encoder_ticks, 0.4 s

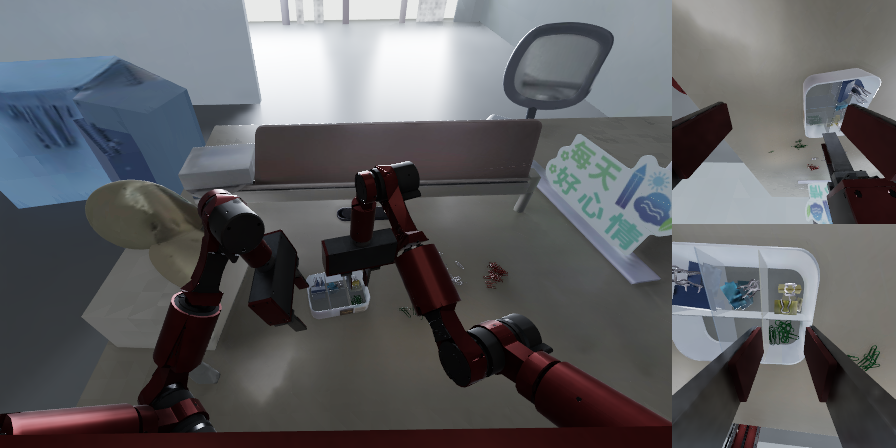R joints 149 -113 -94 -50 -8 111 6, 541 -55 74, 0 1 -100, 23 -97 -1, 34. L joints -110 -116 128 -108 -10 125 -141, 448 72 127, 0 -34 -94, 100 1 0, 92. Torso joints 554. Base. Head 0 45. Camera 92 -5 717, 71 0 -71, -1 -100 -1
3747,760,981,1482,1954,3310,2114,34,796,733,3507,817,1935,3474,445,92,554,0,0,2048,2048,2556

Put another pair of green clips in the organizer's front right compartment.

3709,874,893,1363,2098,3357,1902,34,796,733,3506,817,1935,3474,445,91,554,0,0,2048,2048,2554
